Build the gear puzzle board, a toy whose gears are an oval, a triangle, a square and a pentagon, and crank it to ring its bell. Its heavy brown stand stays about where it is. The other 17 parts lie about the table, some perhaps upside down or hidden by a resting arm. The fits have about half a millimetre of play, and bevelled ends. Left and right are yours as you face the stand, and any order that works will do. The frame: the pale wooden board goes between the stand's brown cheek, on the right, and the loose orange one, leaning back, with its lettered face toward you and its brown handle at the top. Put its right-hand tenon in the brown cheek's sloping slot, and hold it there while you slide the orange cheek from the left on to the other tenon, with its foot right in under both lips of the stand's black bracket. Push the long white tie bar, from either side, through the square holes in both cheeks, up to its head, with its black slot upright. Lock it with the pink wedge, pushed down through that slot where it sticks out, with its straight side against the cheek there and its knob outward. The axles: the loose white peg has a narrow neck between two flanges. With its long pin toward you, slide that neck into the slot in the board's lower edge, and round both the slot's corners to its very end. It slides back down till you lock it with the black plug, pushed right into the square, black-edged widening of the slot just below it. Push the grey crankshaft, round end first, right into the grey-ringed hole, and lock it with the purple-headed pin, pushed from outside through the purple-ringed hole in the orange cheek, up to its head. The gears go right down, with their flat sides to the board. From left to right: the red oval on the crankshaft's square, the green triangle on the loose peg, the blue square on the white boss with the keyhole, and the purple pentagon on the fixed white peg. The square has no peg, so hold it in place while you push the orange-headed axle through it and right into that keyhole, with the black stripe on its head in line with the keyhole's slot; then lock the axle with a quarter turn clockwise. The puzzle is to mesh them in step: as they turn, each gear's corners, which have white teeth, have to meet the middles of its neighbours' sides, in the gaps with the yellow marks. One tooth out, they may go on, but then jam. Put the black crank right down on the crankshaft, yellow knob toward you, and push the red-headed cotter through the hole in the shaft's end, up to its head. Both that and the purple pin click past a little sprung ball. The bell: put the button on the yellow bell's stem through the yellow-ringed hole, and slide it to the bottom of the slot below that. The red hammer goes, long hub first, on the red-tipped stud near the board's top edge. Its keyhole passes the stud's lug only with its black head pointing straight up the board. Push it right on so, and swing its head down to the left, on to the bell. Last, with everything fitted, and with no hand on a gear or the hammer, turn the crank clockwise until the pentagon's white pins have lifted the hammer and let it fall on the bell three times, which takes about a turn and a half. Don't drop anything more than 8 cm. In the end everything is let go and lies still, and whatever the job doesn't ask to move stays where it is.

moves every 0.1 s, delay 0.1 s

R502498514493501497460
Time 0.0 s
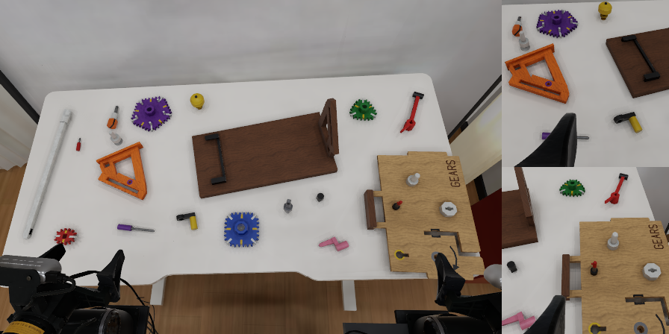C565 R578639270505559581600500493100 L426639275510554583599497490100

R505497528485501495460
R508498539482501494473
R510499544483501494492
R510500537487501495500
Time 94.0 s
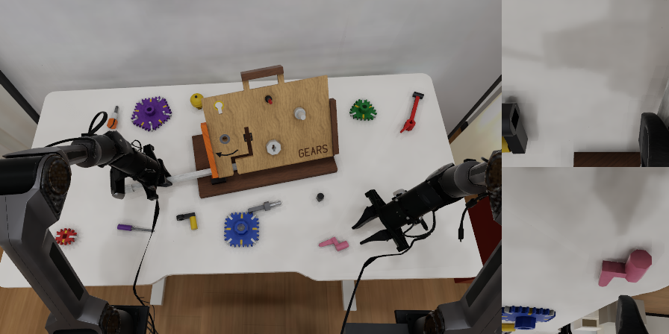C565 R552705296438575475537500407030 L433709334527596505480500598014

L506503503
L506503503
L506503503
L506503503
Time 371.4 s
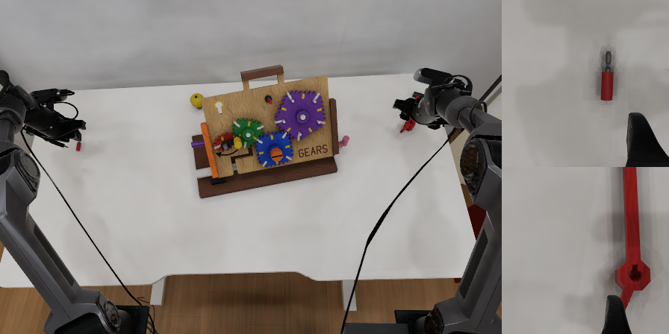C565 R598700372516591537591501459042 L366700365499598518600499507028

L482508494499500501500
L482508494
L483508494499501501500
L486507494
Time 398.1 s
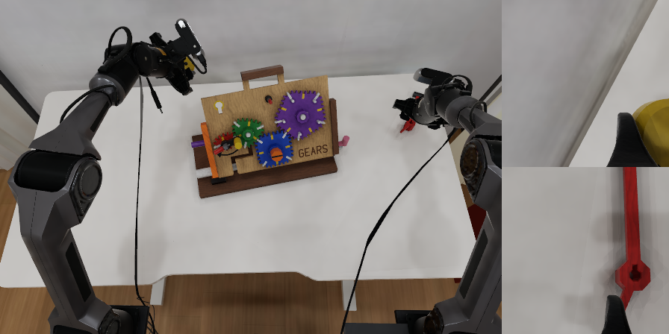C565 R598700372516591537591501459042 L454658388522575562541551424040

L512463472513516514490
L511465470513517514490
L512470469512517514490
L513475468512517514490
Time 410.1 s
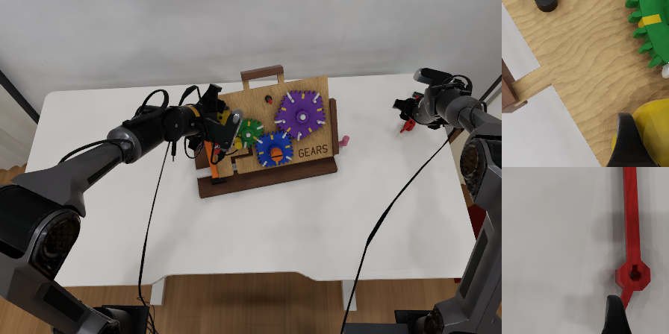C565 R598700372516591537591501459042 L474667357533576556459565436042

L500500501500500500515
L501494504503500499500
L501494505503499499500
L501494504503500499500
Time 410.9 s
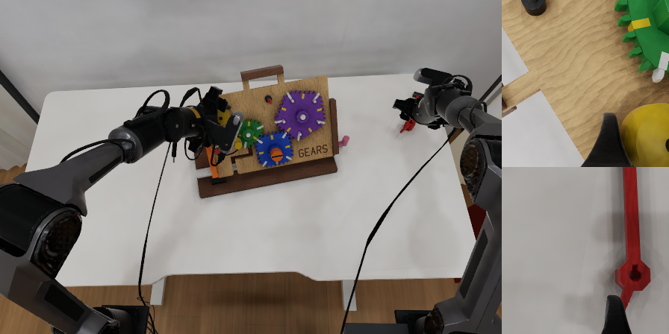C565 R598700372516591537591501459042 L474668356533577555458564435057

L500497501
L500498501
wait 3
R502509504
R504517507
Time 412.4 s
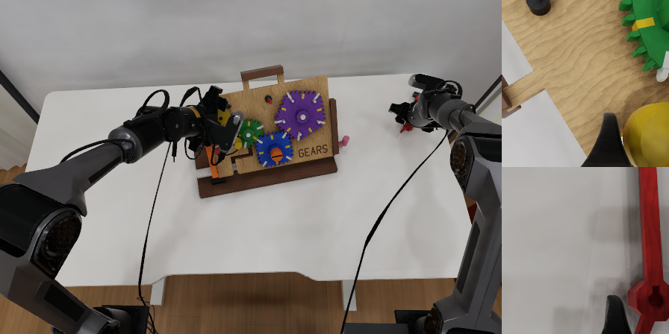C565 R599710376515592536591501459042 L474668356533577555458564436057

R505507506
R505506505
R505503504
R504501503
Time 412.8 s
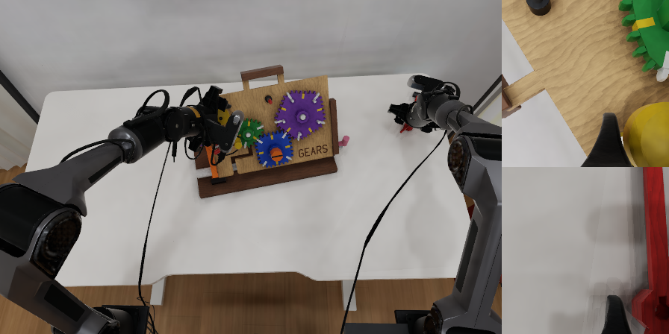C565 R599712377515592536591501459042 L474668356533577555458564436057

R504500502
R504500502
R504500502501500499460
R503500501500500499460
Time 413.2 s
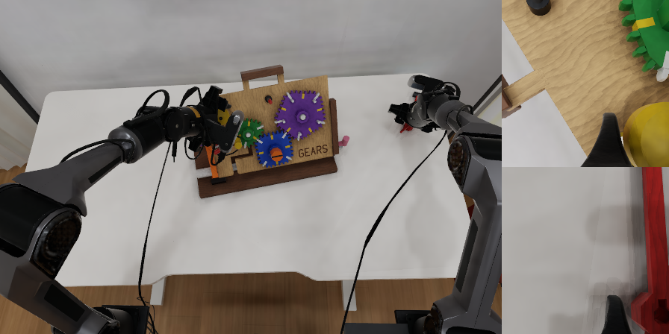C565 R600712377516592537591501459027 L474668356533577555458564436057

R502500501500500499473
R501500500500500500477
R500500500500500500477
R500500500500500500477
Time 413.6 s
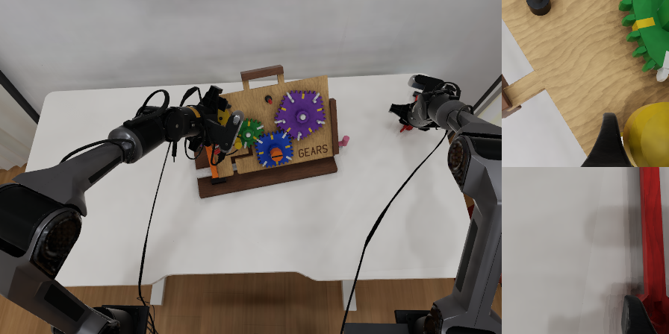C565 R600712377516591537591500460023 L474668356533577555458564436057

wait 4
R497488499 L495491493
R496476499500499501490 L491483487
R485468497503497503490 L486480483498495499500
R474463495505494505490 L483484482496491497500
R470468494506494505490 L482490484495489497500
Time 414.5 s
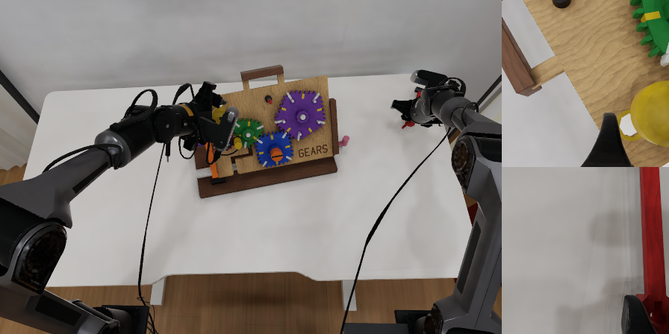C565 R599704377514591540592503461023 L472659353533574558463567435057

R466471493508493505490 L483496488495488496500
R462473491510492505490 L485500492495487496500
R461472489511491505490 L486502494495486495500
R461471488512492504490 L486502496496486495500
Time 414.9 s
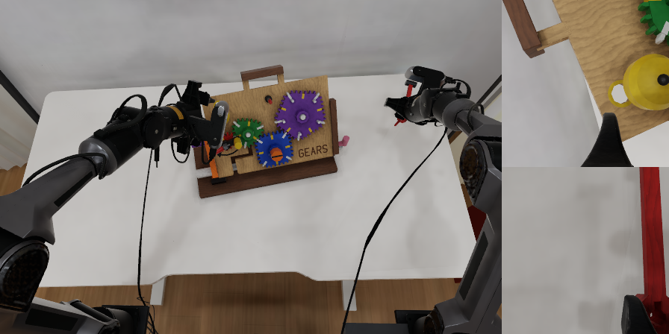C565 R588696374506587548595511469023 L467656351529574560477567429057

R463469487513493503490 L486502496496486494500
R464469486513494502490 L486501497497486494500
R464469485513494501490 L487500498497486494500
R464469485513494501490 L488499499498486493500
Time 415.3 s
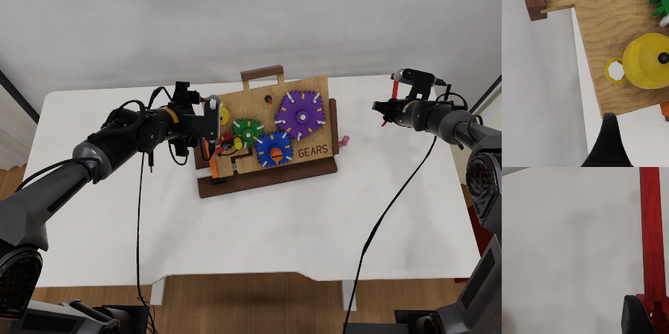C565 R577687369500580560596516478023 L464656351525574562494565424057

R464470486513494501490 L488499499499486493500
R464470487513493501490 L488499499499486493500
R463471487513492501490 L489498499499486493500
R463471487512493501490 L489498499499486492500
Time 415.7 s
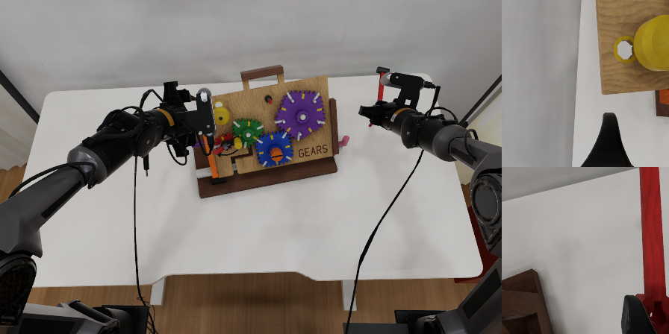C565 R565678365494571570597520489023 L460654351521573565511564424057

R463472486513493500490 L489498499500486492500
R464472484513493500490 L489498499500487492500
R466472484513494499490 L490497500500487492500
R465473484514495498490 L490498499500487491500
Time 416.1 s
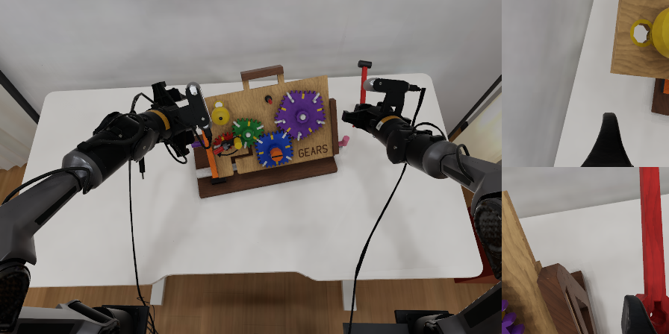C565 R553670361488561578598520500023 L457653350518572567529562427057

R464474485515495497490 L490499499500487491500
R466476485515496497490 L490500498500487491500
R465477489515496497490 L490502498500487491500
R463479492515497497490 L490504497499487491500
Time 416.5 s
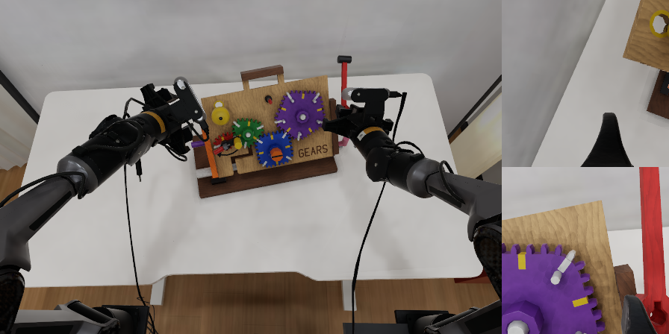C565 R540663357484549586598516509023 L455652350515570570546558433057

R461480493515497497490 L490505497499488491500
R461484494514497496490 L490507496498488491500
R461487494512498496490 L491509495498488491500
R460487496512498496490 L491511494498488492500
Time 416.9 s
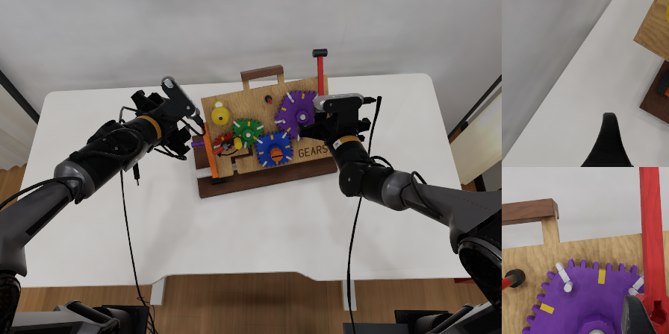C565 R526657356481536592598510516023 L452653349512570570561551439057

R459487495512499497490 L490513493497487492500
R459489494512500497490 L490515492497487491500
R460490493512500497490 L490515492497488491500
R463498498511500496490 L489519489496486490500
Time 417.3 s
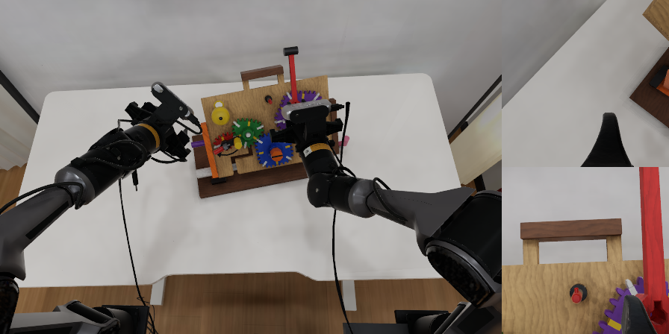C565 R513654355480525595598505519023 L449657347509571570573543447057

R466504504509501497490 L488523487495484489500
R479505505506501498490 L488526484494482488500
R491502502503501499490 L488527483494482487500
L489526481494482487500
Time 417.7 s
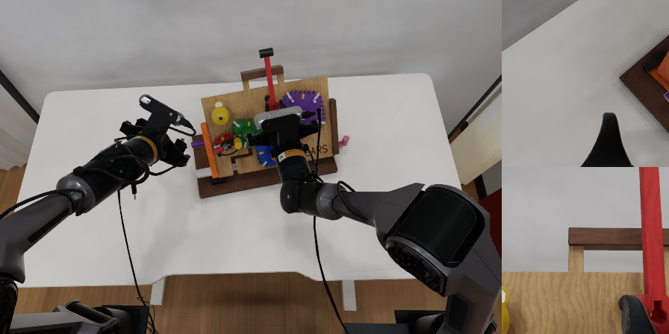C565 R503655356481518596598500520023 L445665342505575566588528462057

R499498499 L490526480494482487500
L491524481494483488500
L492521483494485489500
L493518485495488491500
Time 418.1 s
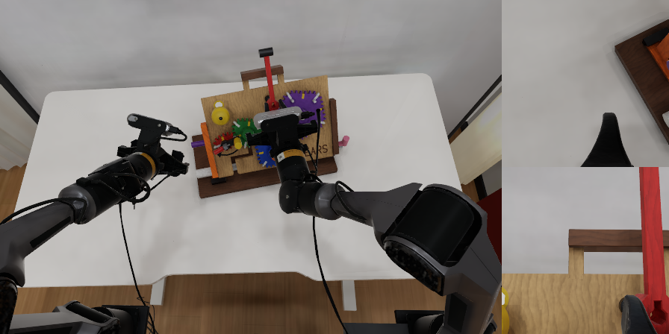C565 R503655356481517597598500519023 L442672336503579562597513480057

L495512490497493495500
L496510491498494496500
L497509492498495497500
L497510491497495497500
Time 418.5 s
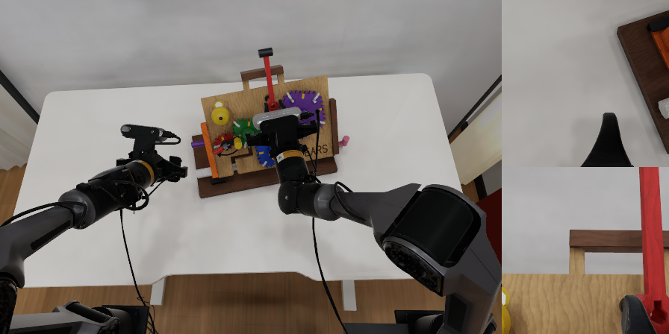C565 R503655356481517597598500519023 L441675333502580560599506488057

L496509491497495498500
L496509492497495498500
L496509492497495497500
L496509492498495498500
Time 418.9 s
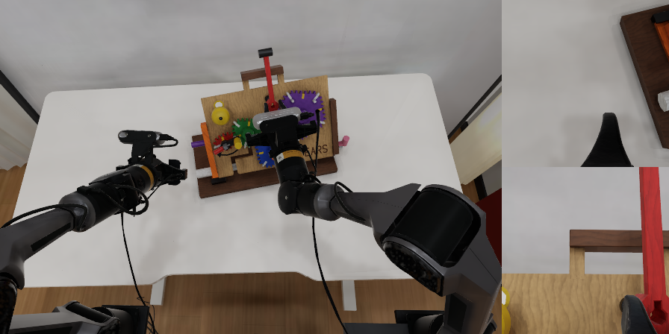C565 R503655356481517597598500519023 L440677331502582558600502494057

L497508493498497499500
L497506495
L498504497
L498503498
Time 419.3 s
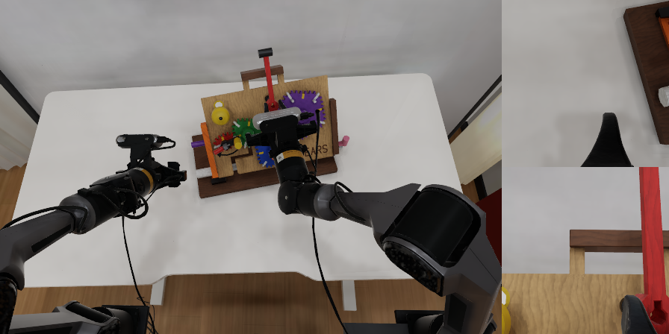C565 R503655356481517597598500519023 L440678330502582557600500497057

L498503498
L498503498
L498503498
L498503498
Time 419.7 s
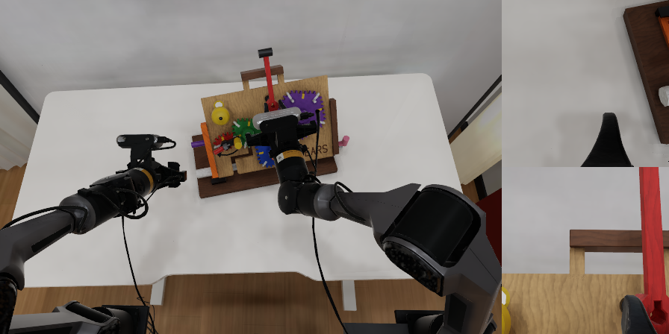C565 R503655356481517597598500519023 L440678330502582557600500496057

L499502498
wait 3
R501501502
R501502504
R501503504
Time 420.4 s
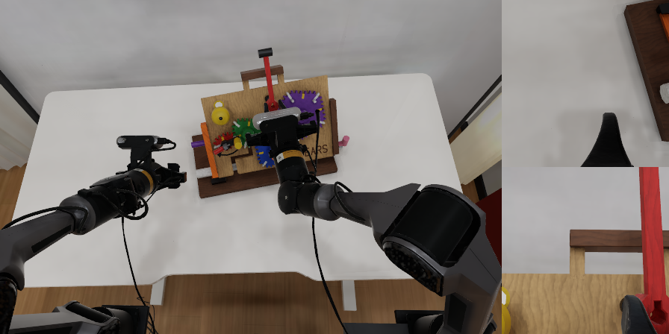C565 R503655356481517597598500519023 L440678329502582557600500496057

R500503504
R500502504
R500502504
R501501504
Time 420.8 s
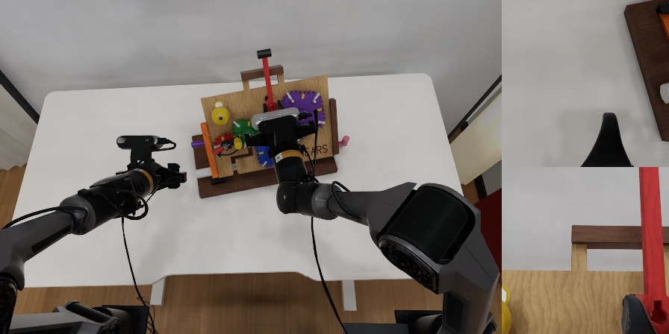C565 R502656356481517597598500519023 L440678329502582557600500496057

R501501505
R501501505
R501502505
R501504505
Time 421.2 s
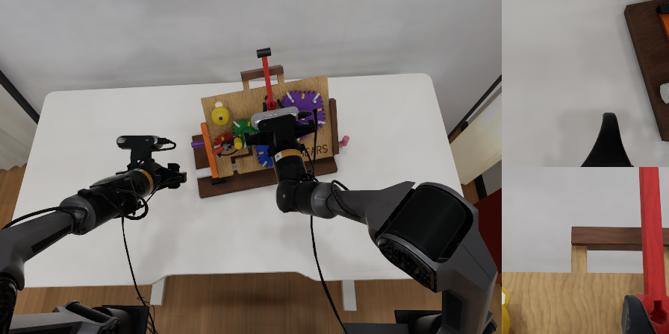C565 R502656357482517597598499519023 L440678329502582557600500496057

R500505505
R500507506499499500490
R500508506
R500507505
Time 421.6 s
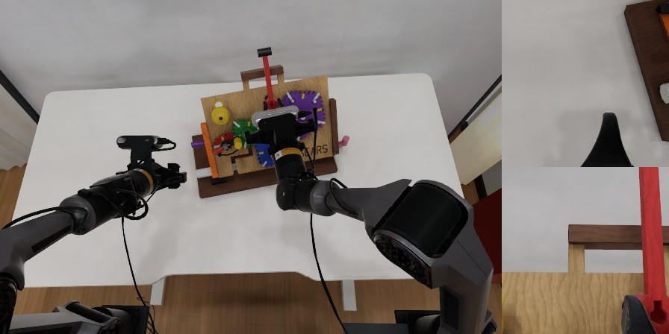C565 R502658359482516597598499519023 L440678329502582557600500496057

R499507506
R499508507
R500507506
R500508506
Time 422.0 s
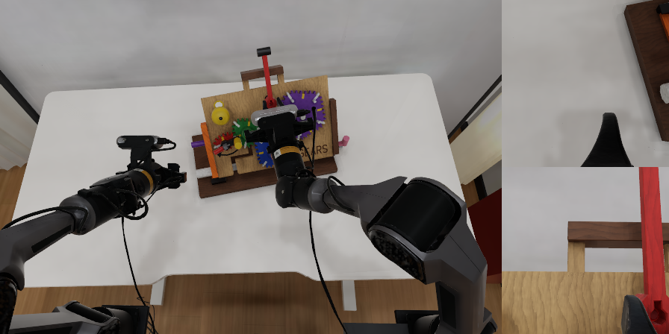C565 R502659360482516597598499519023 L440678329502582557600500496057

R499508507
R499507506
R500508506
R500508507
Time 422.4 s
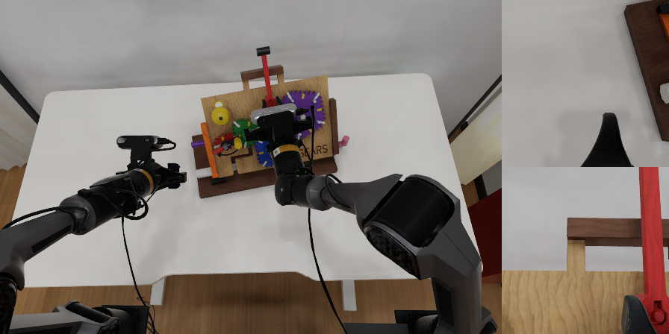C565 R502660362482516597598499519023 L440678329502582557600500496057

R500507506
R500506504
R500504502
R501504502
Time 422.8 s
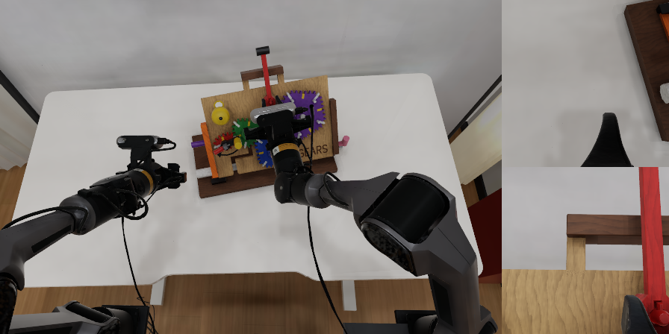C565 R502661363482516597598499519023 L440678329502582557600500496057

R501504501
R501504501
R501503501
R501503501
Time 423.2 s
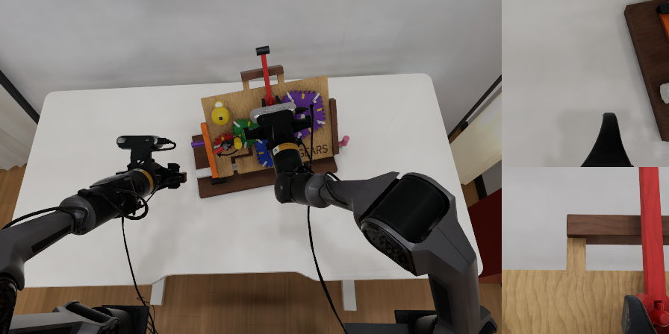C565 R502661363481516597598500519023 L440678329502582557600500496057

R500500500500500500490
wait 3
R501503501499498498490
R501506501498496496490
R502507501498496496490
R501506501499494493490
R501506501499492490490
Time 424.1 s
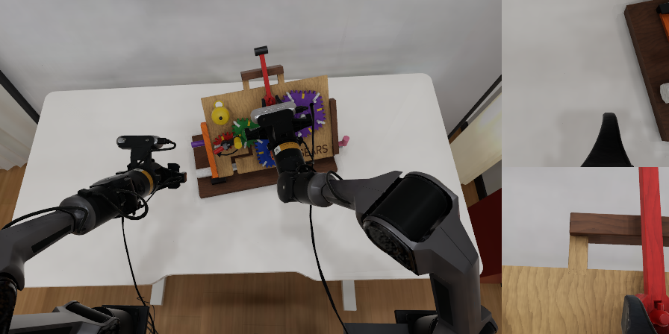C565 R502661363478516596597496523023 L440678329502582557600500496057

R501506500500489486490
R501506500501487484490
R501506500502486482490
R501506500502485481490
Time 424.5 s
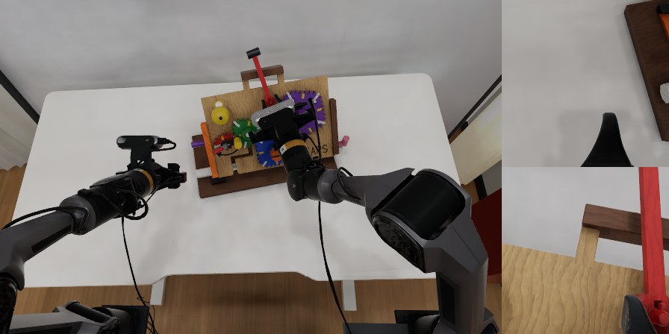C565 R501661363468518593592482535023 L440678329502582557600500496057

R501506500502485480490
R501506500502485480490
R500504500503485480490
R499502500504485480490
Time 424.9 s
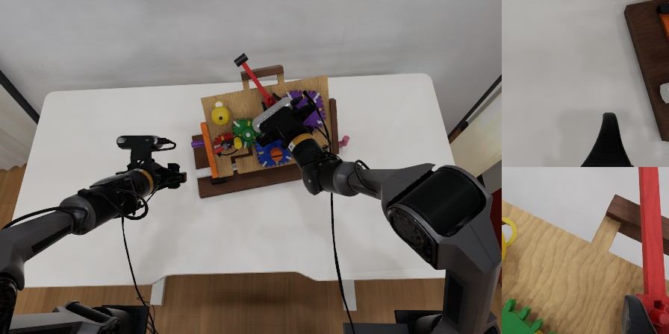C565 R501661363458522588581465548023 L440678329502582557600500496057

R499503500504485480490
R499503500504485480490
R500503500503485480490
R500503500503485480490
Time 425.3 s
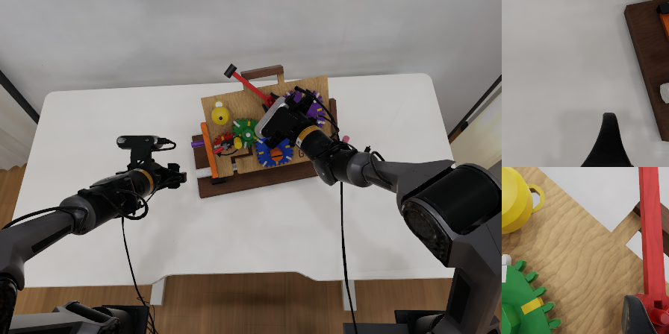C565 R501662363447530579558445560023 L440678329502582557600500496057

R500503500503485481490
R500503500503485481490
R500503500503486482490
R500503500502486482490
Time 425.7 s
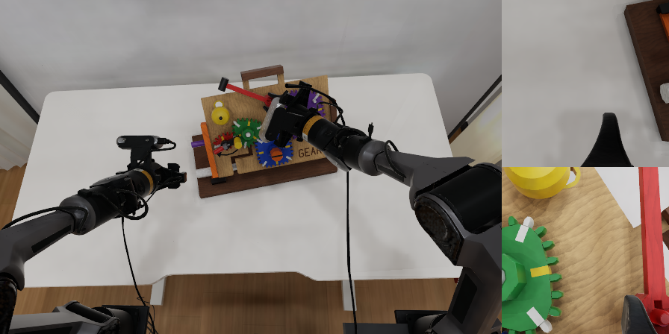C565 R501662362441539570533432565023 L440678329502582557600500496057

R500503500502488484490
R501503500502490486490
R501503500501493490490
R501503501500494492490
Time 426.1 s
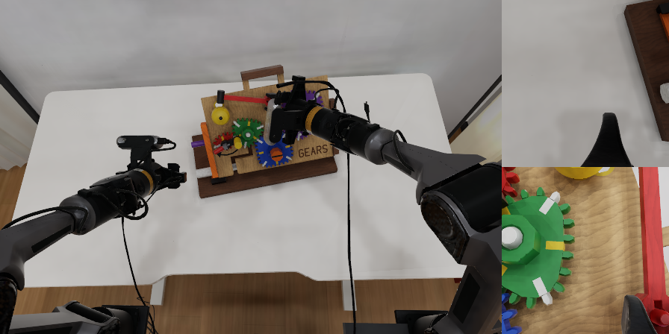C565 R501662362438547563512426566023 L440678329502582557600500496057

R501502501500497495490
R501502501
R501502501
R501502501
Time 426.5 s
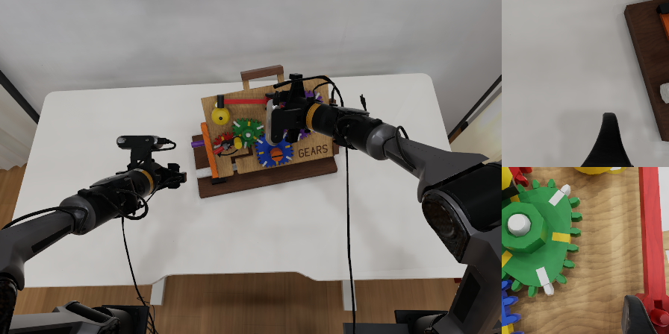C565 R501662362438549561506425566023 L440678329502582557600500496057

R501502501
R501502501
R501502501
R501502501
R501502501
R501502501
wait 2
R499500500
R499500499
R498499499500500501517
R497498498500499501517
R497498498500499501513
R495494497
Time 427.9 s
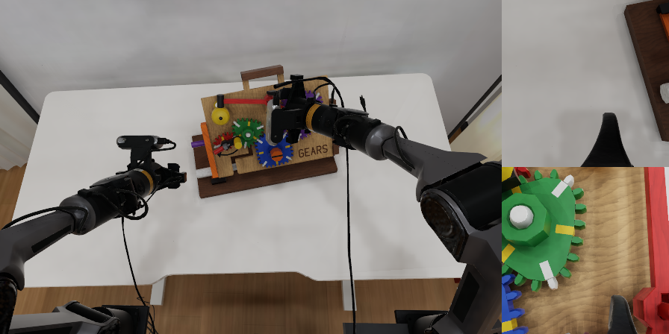C565 R502664363440551562507426567039 L440678329502582557600500496057

R495492497
R495492497
R495492497
R495492497502498501500
R495493498
R497493498
R497494499
R497494499
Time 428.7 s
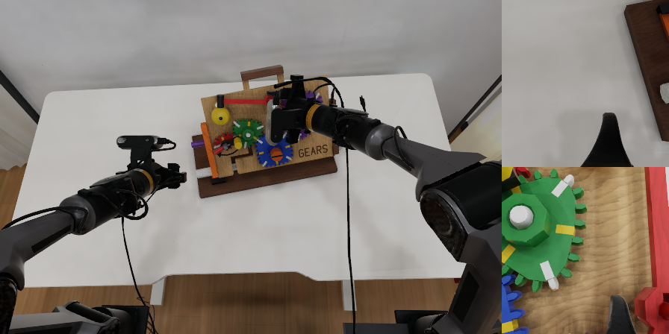C565 R501664363439550562507426567039 L440678329502582557600500496057

R498495499
R499497499
R499499499
hold
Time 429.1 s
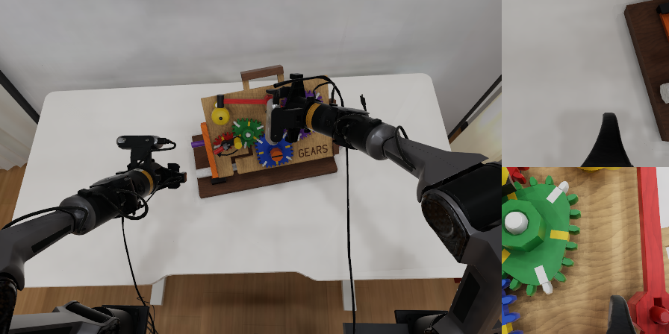C565 R501662363439549562507425566039 L440678329502582557600500496057

hold
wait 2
R509496493
R517490486
R528491481495505502500
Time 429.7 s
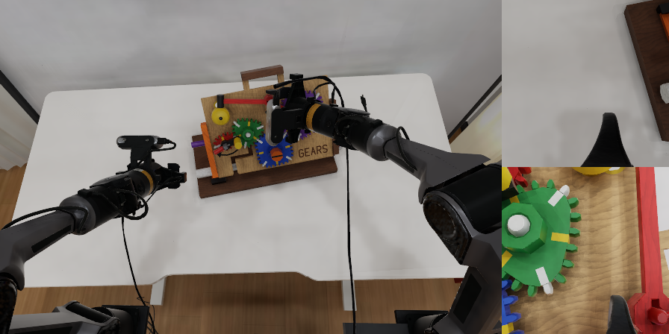C565 R501661361438549562507425566039 L440678329502582557600500496057

R537495481490510503500
R538504486486515504500
R536511491485518505500
R533516494485518504500 L509492509503503503477
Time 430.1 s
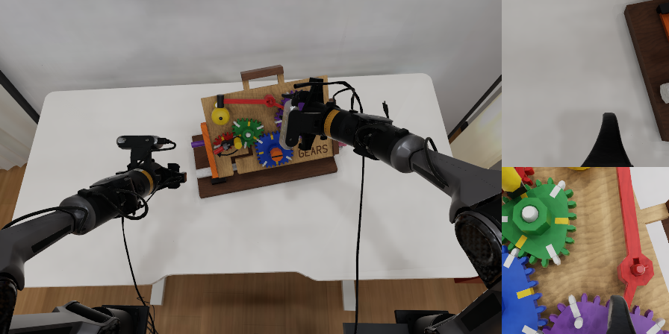C565 R511658354442552563519433572039 L440678329502582557600500496057

R531517496485518504500 L518482517506506505477
R525514498488515504500 L519481519506506506488
R523513497490514503500 L523477520507506506500
R522513496491513502500 L526475519507506507500
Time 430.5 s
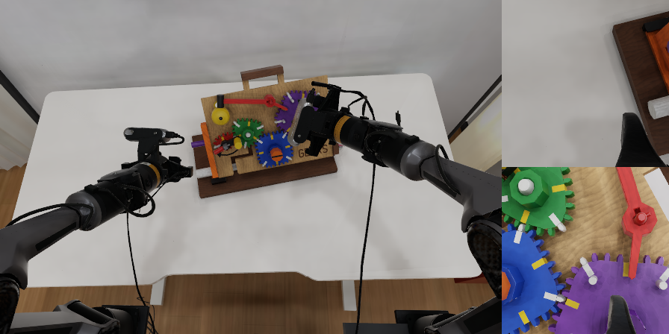C565 R518661353449557565534444575039 L445674334501579561599505491034

R524513496490514503500 L529471520508507508500
R520511497492511502500 L522478515506505506500
R520511497492512502500 L525481512506505507500
R521512496491513502500 L531481510506506508500
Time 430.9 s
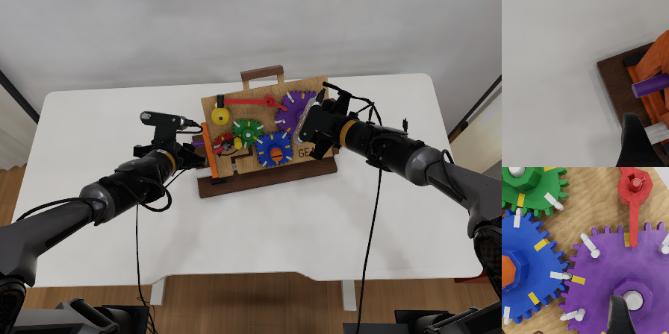C565 R522662351454560566544451575039 L453667339500575567598513485034

R523513494490514503500 L538478511507507510500
R520511496492511502500 L528482509505506508500
R521511495492512502500 L530488503504506510500
R524513493491514502500 L535493499504507513500
